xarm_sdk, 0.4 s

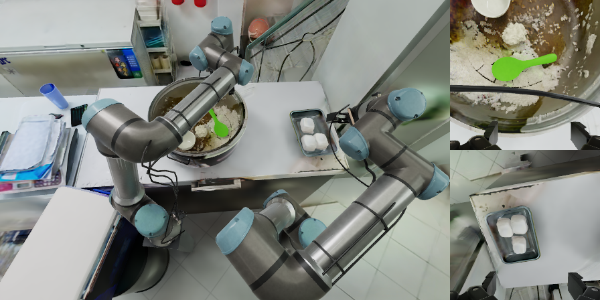R 372 -366 431, 47 -1 -88, 1 100 0, 87. L 613 63 314, 6 -12 -99, 95 30 2, 88. Camera -141 33 1090, 47 2 -88, 8 -100 2
right.set_servo_cartesian([371.8, -365.6, 431.1, -179.7, 28.3, 179.6])
right.set_gripper_position(847)
left.set_servo_cartesian([613.4, 62.6, 313.6, 178.9, 7.3, 107.2])
left.set_gripper_position(850)

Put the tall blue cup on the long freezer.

left.set_servo_cartesian([725.5, 206.8, 291.4, 175.8, 12.2, 129.2])
